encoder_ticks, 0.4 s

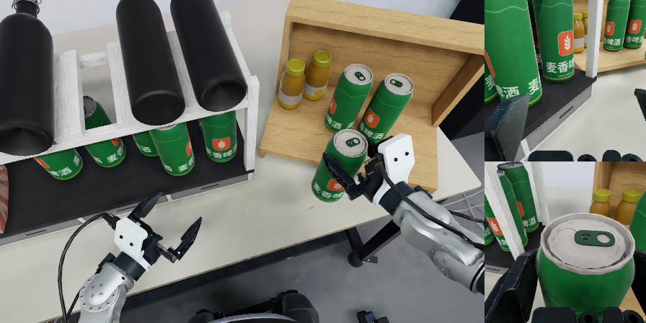R joints -12 -108 31 -27 99 -16 -2, 330 -208 207, 92 34 -21, 34 -94 -3, 65. L joints -2 23 9 -36 -24 37 -35, 298 86 136, 74 -67 -6, -67 -74 1, 85. Camera 64 9 681, 49 -8 -87, -16 -99 0
1914,816,2396,1743,3171,1871,2029,65,2028,2310,2148,1638,1770,2473,1644,85

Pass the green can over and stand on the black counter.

1792,950,2344,1673,3101,2045,1953,52,2031,2358,2190,1654,1713,2466,1548,86
